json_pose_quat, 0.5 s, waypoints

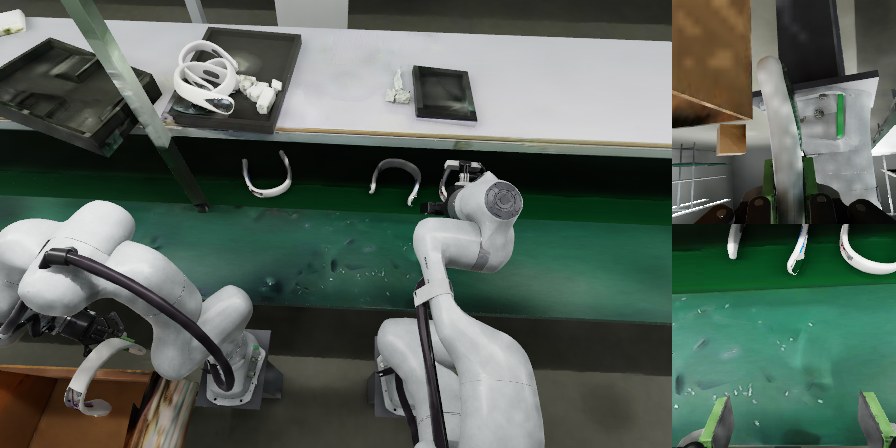R 345 -321 390, 48 3 -88, 2 -100 -2, 88. L -12 567 135, -24 -77 -59, 95 -30 2, 19. Camera -171 -46 1211, 49 2 -87, 5 -100 1
{"right": {"position": [0.345, -0.321, 0.390], "rotation": [0.012, -0.969, -0.005, -0.247], "gripper": 0.088}, "left": {"position": [-0.012, 0.567, 0.135], "rotation": [0.274, 0.722, 0.522, -0.362], "gripper": 0.019}}

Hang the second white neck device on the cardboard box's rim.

{"left": {"position": [-0.008, 0.558, 0.006], "rotation": [0.285, 0.713, 0.530, -0.360], "gripper": 0.000}}
